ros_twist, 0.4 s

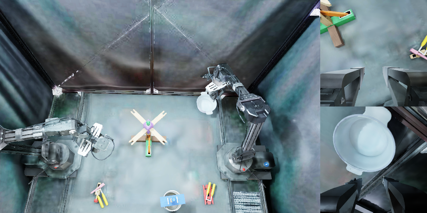R 343 -375 108, -35 -3 -94, 53 -83 -17, 28. L 22 228 209, -12 -34 -93, -92 39 -3, 28. Camera -253 -18 1228, 43 -3 -90, 1 -100 3

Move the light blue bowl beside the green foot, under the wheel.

right_twist: {linear: {x: 0.064, y: -0.013, z: -0.041}, angular: {x: -0.04, y: 0.08, z: -0.07}}
right_gripper: {position: 0.028}
left_twist: {linear: {x: -0.032, y: 0.052, z: -0.019}, angular: {x: 0.25, y: -0.12, z: 0.02}}
left_gripper: {position: 0.029}
